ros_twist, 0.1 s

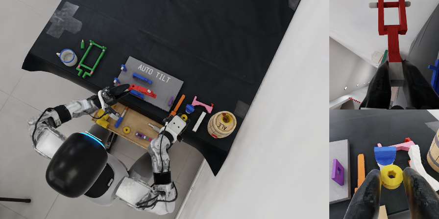R 298 -151 63, 86 -16 -48, -19 -98 -1, 25. L 285 77 123, 76 -60 26, 4 -35 -93, 14. Camera 101 -177 1220, 16 9 -98, 49 -87 0

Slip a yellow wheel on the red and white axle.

right_twist: {linear: {x: 0.001, y: 0.070, z: 0.058}, angular: {x: 0.06, y: -0.12, z: 0.31}}
right_gripper: {position: 0.000}
left_twist: {linear: {x: -0.006, y: 0.007, z: -0.009}, angular: {x: 0.27, y: -0.06, z: -0.18}}
left_gripper: {position: 0.000}
